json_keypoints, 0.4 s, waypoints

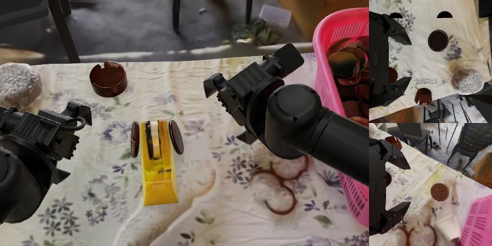R 627 -49 46, 37 12 -92, -75 -55 -37, 108. L 561 279 46, 31 -7 -95, 86 -40 31, 108. Camera 153 72 775, 53 -3 -85, -6 -100 0
{"right": {"points": [582.0, -62.5, 156.5, 674.7, -13.5, 69.9, 579.0, -83.6, 22.2]}, "left": {"points": [523.8, 287.5, 159.8, 615.9, 253.5, 65.9, 506.0, 304.4, 26.1]}}

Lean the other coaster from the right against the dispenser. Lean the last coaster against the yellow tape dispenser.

{"right": {"points": [603.1, -99.1, 142.5, 705.1, -68.7, 58.0, 632.7, -169.8, 30.3]}, "left": {"points": [499.8, 332.8, 148.1, 598.3, 322.0, 55.0, 502.8, 403.7, 32.1]}}
